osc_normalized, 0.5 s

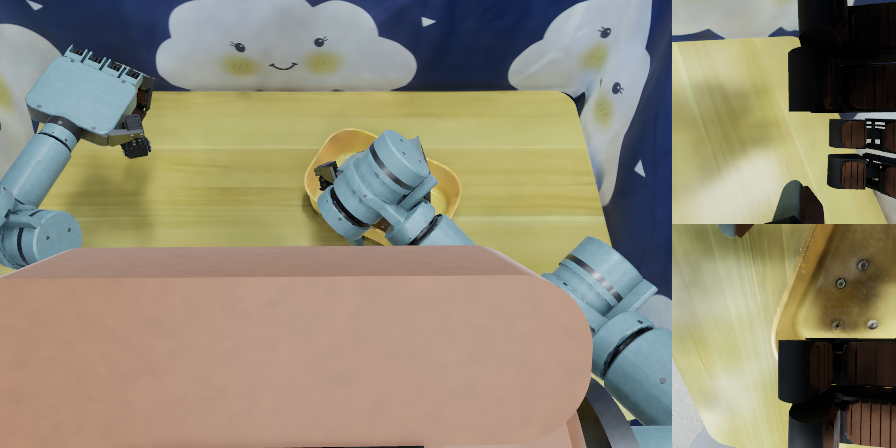R 402 -97 73, -63 -19 -75, -67 62 41, 144, tips -77 -43 123, -127 -206 90, -99 -215 89, -14 -82 62, 5 -92 53. L 507 273 166, 2 16 -99, 100 8 3, 20, tips -72 82 101, -70 109 105, -48 122 106, -12 82 60, 8 91 52. Camera 8 -14 846, 44 -2 -90, -1 -100 1

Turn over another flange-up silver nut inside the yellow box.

[0.020, 0.023, 0.001, 0.000, 0.000, 0.000, -1.00, 0.000, 0.000, 0.000, 0.000, 0.000, 0.000, 0.000, 0.000, 0.000, 0.000, 0.000, 0.000, 0.000, 0.000, 0.000, 0.000, 0.000, 0.000, 0.000, 0.000, 0.000, 0.71, 0.000, 0.000, 0.000, 0.000, 0.000, 0.000, 0.000, 0.000, 0.000, 0.000, 0.000, 0.000, 0.000, 0.000, 0.000]
